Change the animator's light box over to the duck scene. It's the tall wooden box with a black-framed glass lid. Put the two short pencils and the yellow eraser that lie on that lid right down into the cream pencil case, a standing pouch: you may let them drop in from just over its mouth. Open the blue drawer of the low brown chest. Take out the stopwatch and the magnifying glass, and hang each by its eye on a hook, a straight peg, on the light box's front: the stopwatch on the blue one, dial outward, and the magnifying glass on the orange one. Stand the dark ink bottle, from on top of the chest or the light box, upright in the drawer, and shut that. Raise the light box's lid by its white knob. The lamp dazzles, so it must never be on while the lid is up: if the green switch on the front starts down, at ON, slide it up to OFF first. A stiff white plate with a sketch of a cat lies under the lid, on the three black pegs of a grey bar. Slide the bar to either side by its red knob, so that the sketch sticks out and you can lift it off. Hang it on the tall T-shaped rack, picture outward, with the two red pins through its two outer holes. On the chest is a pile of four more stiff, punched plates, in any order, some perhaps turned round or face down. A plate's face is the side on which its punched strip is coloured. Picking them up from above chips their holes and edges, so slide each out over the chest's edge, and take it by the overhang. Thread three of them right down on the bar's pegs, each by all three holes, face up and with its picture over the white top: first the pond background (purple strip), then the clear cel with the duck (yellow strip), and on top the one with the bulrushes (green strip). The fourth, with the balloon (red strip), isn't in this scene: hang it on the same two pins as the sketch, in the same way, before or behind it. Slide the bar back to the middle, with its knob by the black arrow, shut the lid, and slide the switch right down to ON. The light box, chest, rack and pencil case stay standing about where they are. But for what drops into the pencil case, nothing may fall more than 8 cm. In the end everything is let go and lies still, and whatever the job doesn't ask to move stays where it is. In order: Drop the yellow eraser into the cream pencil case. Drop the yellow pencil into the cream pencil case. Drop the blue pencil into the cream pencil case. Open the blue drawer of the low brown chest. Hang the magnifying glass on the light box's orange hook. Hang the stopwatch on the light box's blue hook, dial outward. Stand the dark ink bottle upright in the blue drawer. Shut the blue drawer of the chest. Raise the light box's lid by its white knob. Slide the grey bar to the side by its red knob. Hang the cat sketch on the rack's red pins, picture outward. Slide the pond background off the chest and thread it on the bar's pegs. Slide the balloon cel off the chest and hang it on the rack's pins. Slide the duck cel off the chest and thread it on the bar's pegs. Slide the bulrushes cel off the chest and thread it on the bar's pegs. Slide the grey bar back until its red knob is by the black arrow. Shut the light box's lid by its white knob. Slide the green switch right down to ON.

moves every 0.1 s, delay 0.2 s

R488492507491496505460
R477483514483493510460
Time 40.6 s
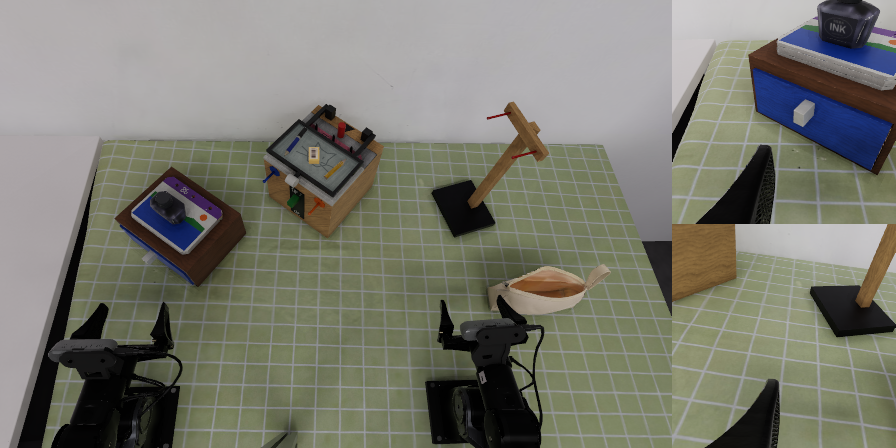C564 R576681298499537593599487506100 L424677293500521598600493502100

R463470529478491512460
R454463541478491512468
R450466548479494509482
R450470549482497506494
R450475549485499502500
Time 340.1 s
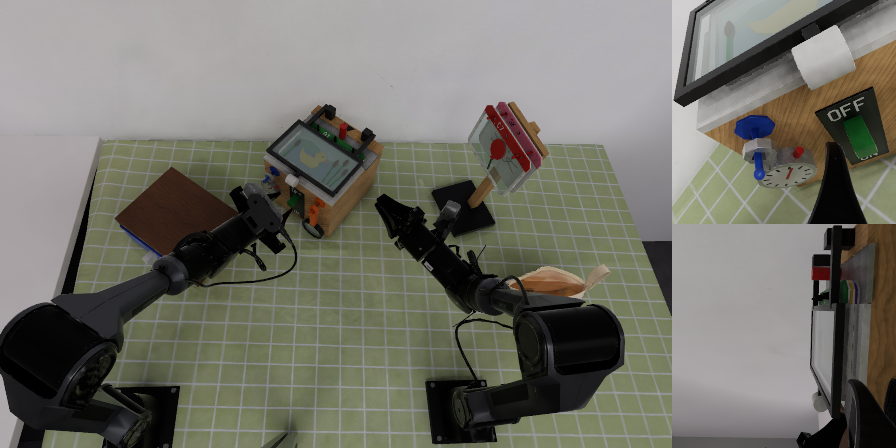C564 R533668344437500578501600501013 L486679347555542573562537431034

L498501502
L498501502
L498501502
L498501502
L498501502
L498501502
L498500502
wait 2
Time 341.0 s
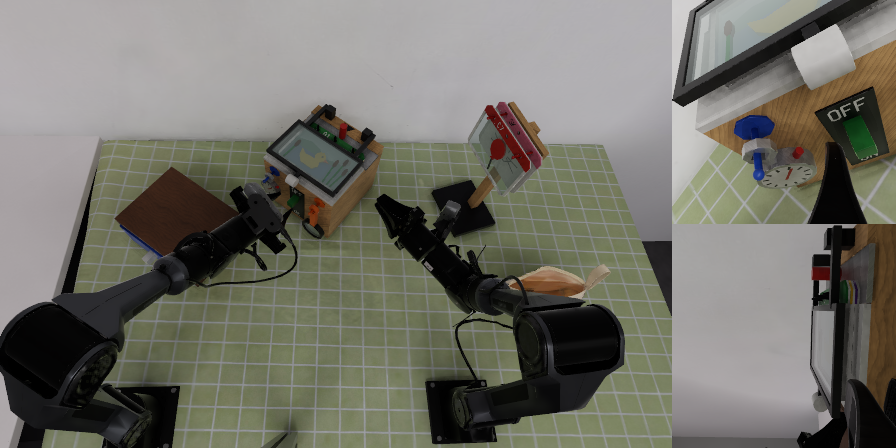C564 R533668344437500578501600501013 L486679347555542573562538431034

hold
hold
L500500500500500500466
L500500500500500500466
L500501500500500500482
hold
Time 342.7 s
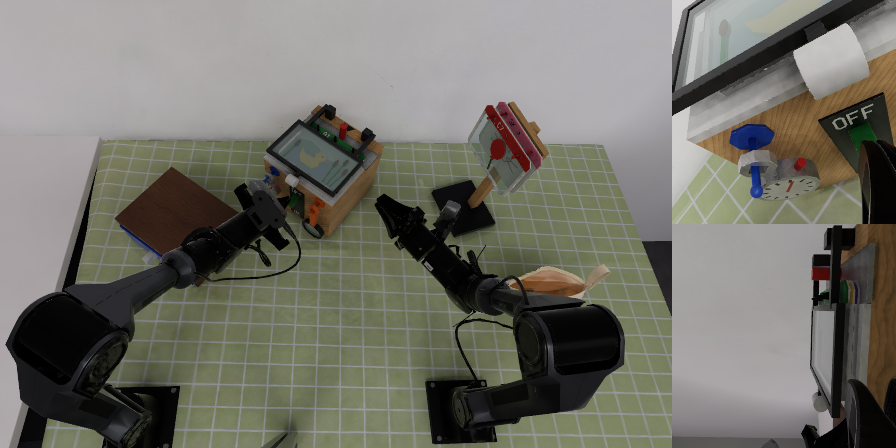C564 R533668344437500578501600501013 L488682352554542573563537432000

L503520504
L501520502
L500525499
L499526497
L498525497
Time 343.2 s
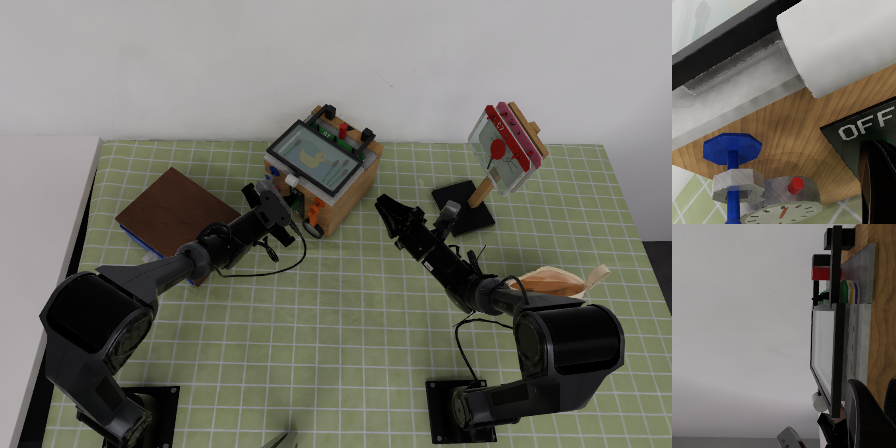C564 R533668344437500578501600501013 L490689355555539574563538432000

L499521496
L499518496
L499515496
L499513496
L499511496
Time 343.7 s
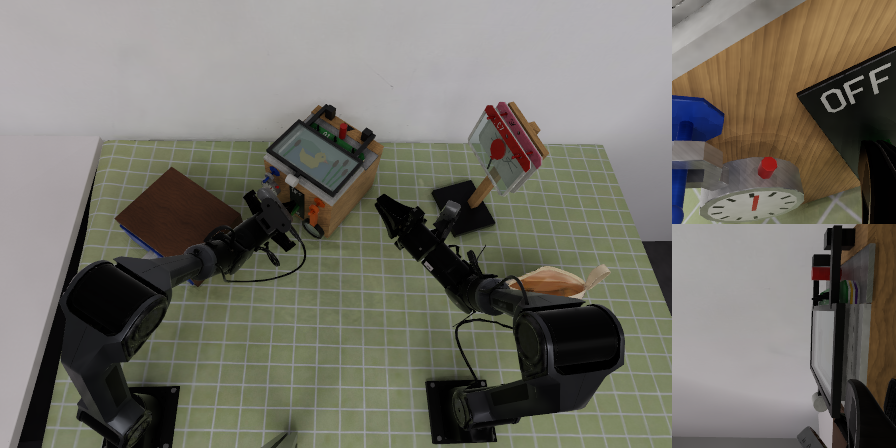C564 R533668344437500578501600501013 L490694355555539574563538433000

L499511496498500502500
L498511495497500502500
L498511495497500502500
L498511495497501502500
L498511494497501502500
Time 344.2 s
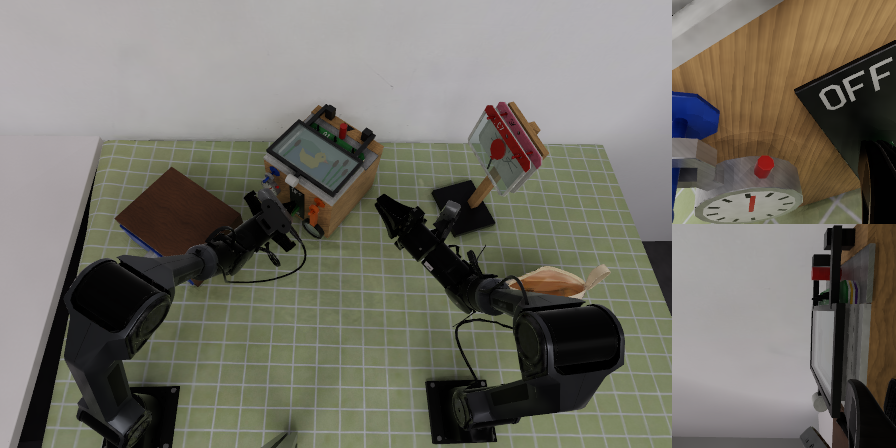C564 R533668344437500578501600501013 L490695355555538574564539433000

L498511494497501502500
L499511494497500502500
L498511494496500502500
L498511495497501503500
L498511495496501503500
L498511494497501503500
L498511494497501503500
L498511495496501503500
L498512495496501503500
L498511494497501503500
L499511494496501502500
L498511494496501503500
L498511494496500502500
L499511494496500502500
L498511495497501503500
L498511495497501503500
L498511494496501503500
L498511494497501503500
L498511494497501503500
L498511495496500503500
L498511495496501503500
L498503494497501503500
L498495494497501503500
L498488494496501502500
L499481495497501501500
L498478493
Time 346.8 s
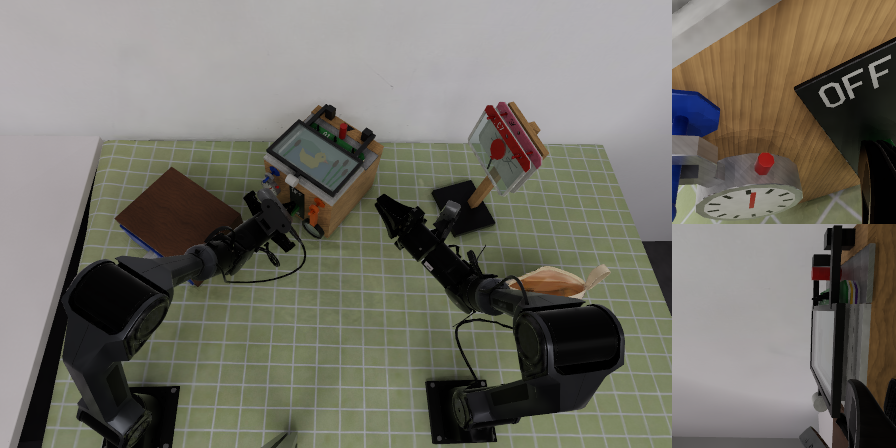C564 R533668344437500578501600501013 L489694354554541573563538432000

L495478491
L492483488
L489489485
L488495485
L488497487
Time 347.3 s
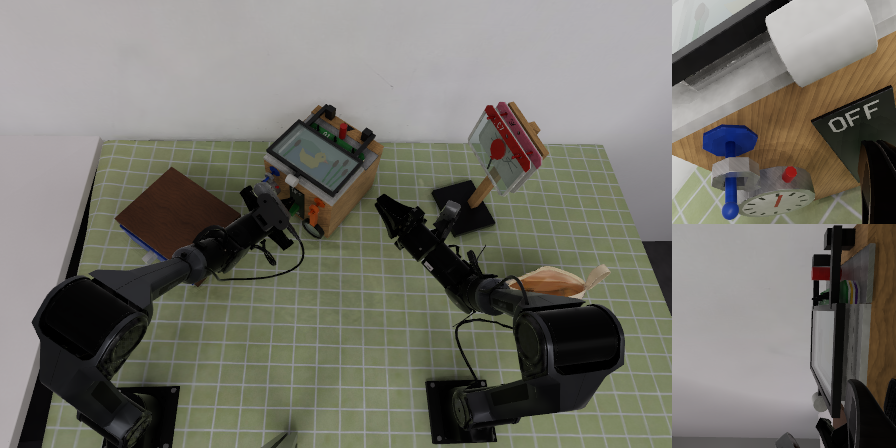C564 R533668344437500578501600501013 L488686351556540573562538432000

L490497489
L492498491
L493499492
L494500494
L495500495
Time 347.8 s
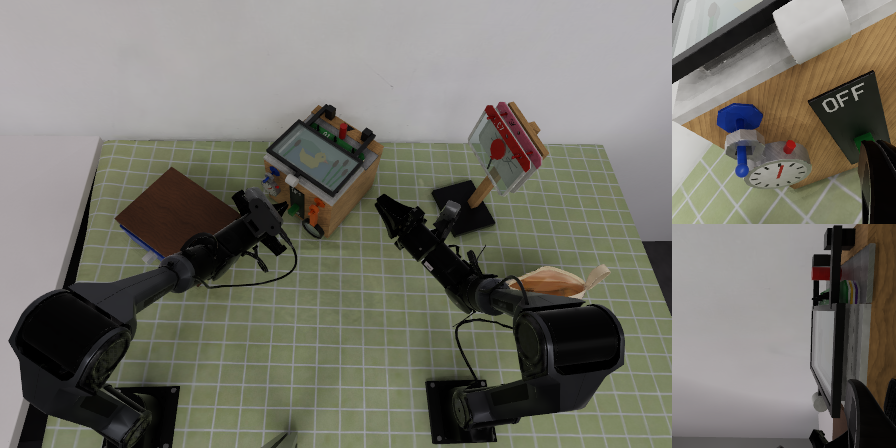C564 R533668344437500578501600501013 L486684348556540573562538432000

L495500495
L495501495
L496502496
L496502497
L497501497
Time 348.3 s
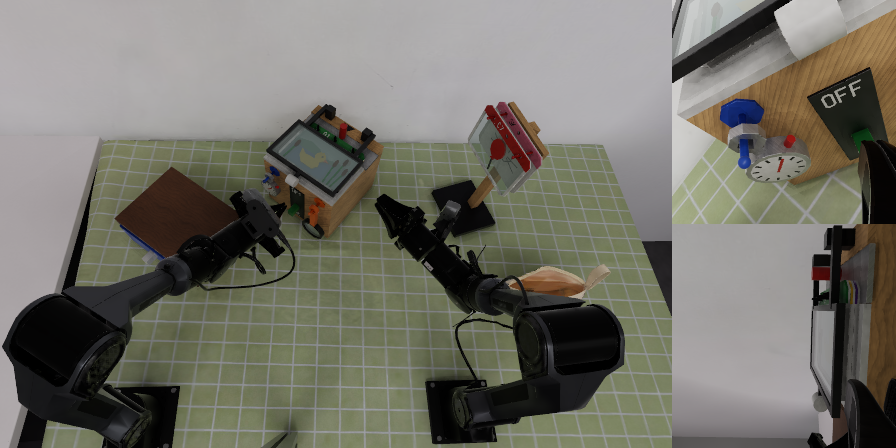C564 R533668344437500578501600501013 L485683347556540573562538431000

L497501497
L497501497
L497501497
L497501497
L497501498
L497502498
L497502498
L498501498
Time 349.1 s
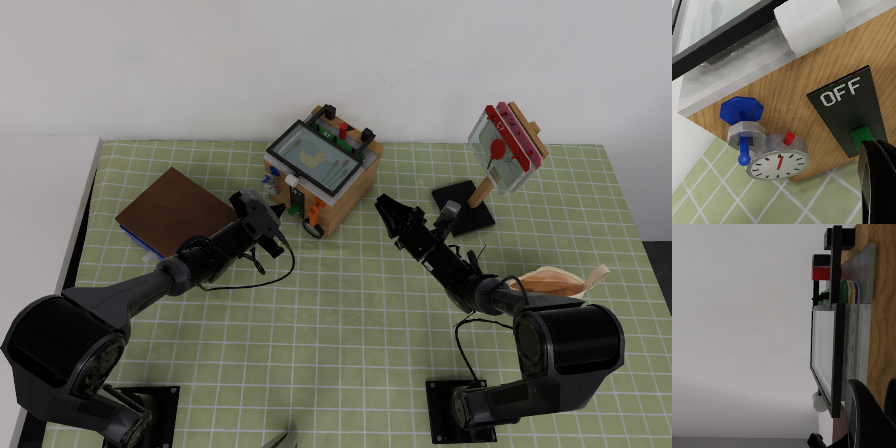C564 R533668344437500578501600501013 L485683347556541573562538431000

L498501498
L498501499
L498501498
L498501498
L498501499
L498501498
L498501498
L498501499
L498501499
L498501499
L498501498
L498501498
L498501499
L494492493499500501540
L490483487499500501540
L488479485499500501540
L488482485499500501528
L489487488499499501514
L491490489
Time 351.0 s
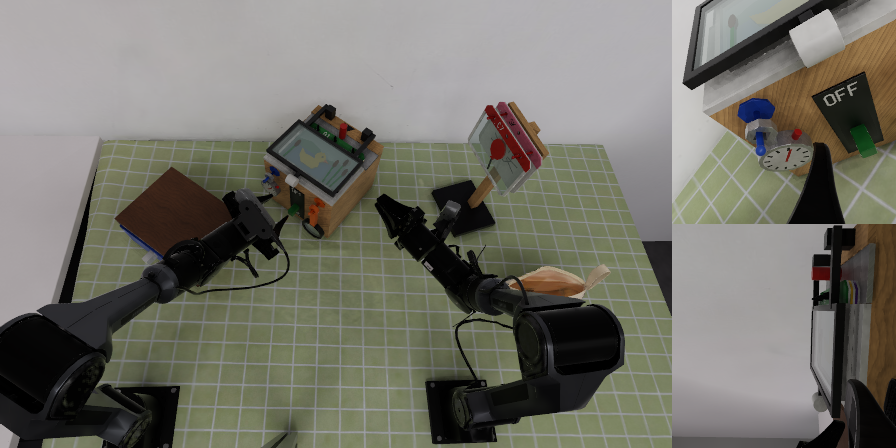C564 R533668344437500578501600501013 L482677343556540573562538431055

L492493492
L493494493
L495497494
L495499496
L496500497
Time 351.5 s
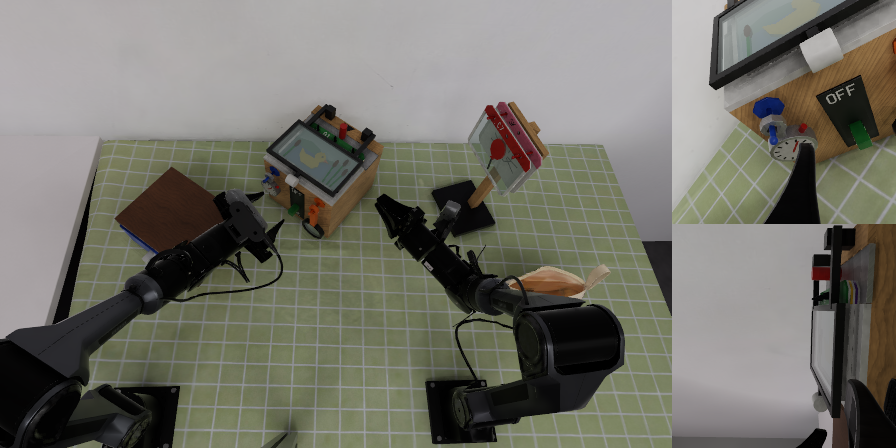C564 R533668344437500578501600501013 L480672340555540573562538432059

L496499497
L496500497
L497501498
L497502498
L497502499
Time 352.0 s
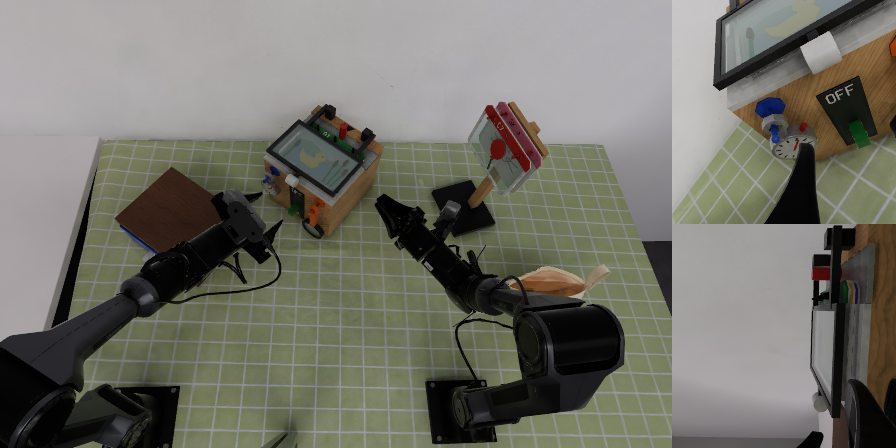C564 R533668344437500578501600501013 L480671339555540573562538432059

L497502499
L497502499
L497502499
L497502499
L497502499
L497502499
L497502499
L497502499
L497502499
L498501499
L498501499
L498501499
L498501499
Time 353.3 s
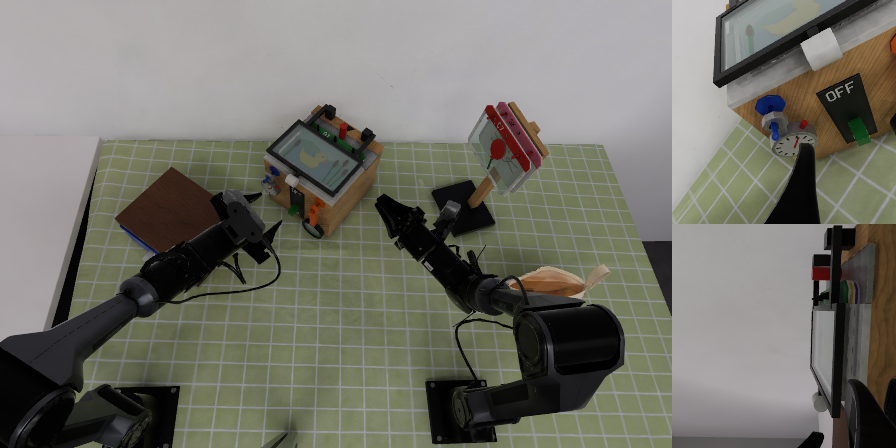C564 R533668344437500578501600501013 L479672339555541573562538432059

L499501499
L499501499
hold
hold
hold
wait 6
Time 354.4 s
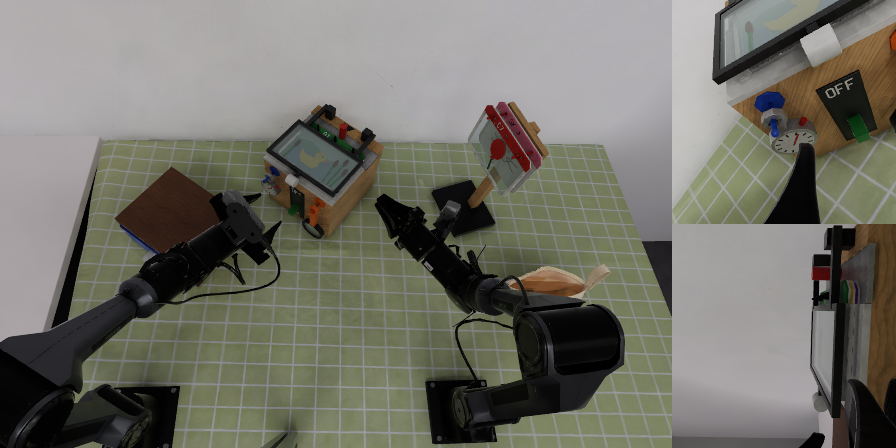C564 R533668344437500578501600501013 L479672339555541573562538432059

hold
hold
hold
hold
hold
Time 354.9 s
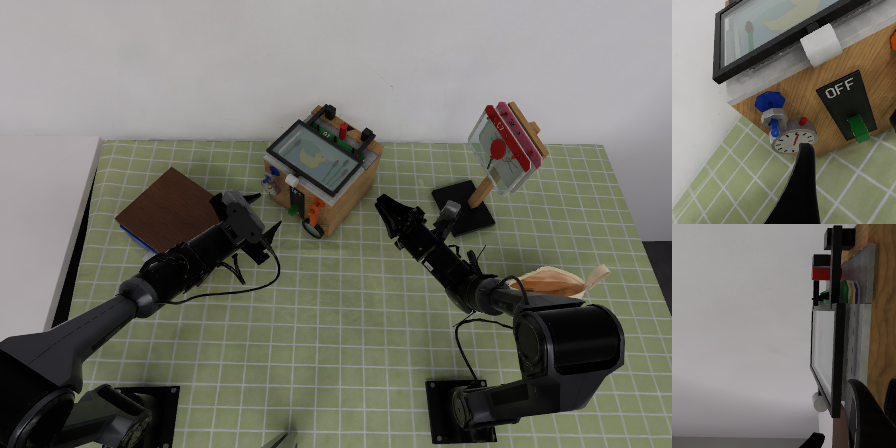C564 R533668344437500578501600501013 L479672339555541573562538432059

done
